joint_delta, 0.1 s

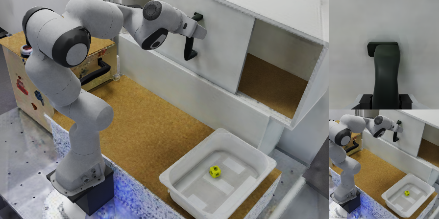R joints 8 -28 -13 -150 13 179 25, 514 -57 483, 84 2 -54, 2 -100 -1, 29. Camera -561 -827 1181, 59 48 -65, 67 -74 6

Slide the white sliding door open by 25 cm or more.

R464501553495492502532496
